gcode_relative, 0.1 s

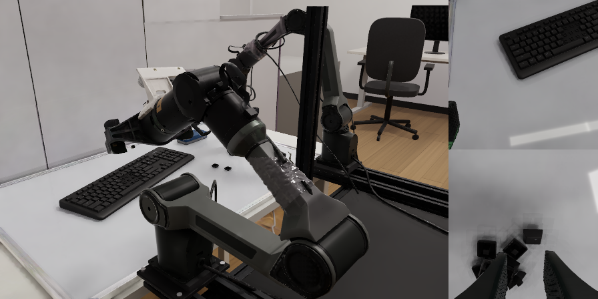R 335 -273 68, 1 0 -100, -32 -95 0, 24. L 103 291 253, 83 -10 -55, -15 -99 -5, 100. Camera -427 667 480, 61 -70 -36, -75 -66 0

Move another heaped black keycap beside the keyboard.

T1 G91 G1 X0.9 Y-2.0 Z-1.6 A-0.2 B-0.2 C-0.3 S23.7
